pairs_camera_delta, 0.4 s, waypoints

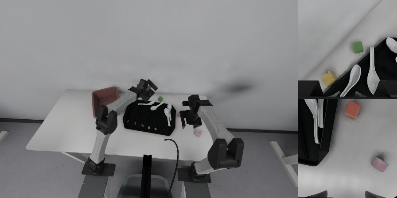R 269 195 795, -2 51 86, 100 -3 4, 74. L -16 -8 970, 41 2 91, 63 71 -30, 29. Camera 883, 2 -62 -78

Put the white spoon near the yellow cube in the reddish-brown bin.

R: position x=+0 y=+0 z=+0 | L: position x=+17 y=+29 z=+33 rotation rx=-3.6 ry=+2.0 rz=+9.9 grip=+2
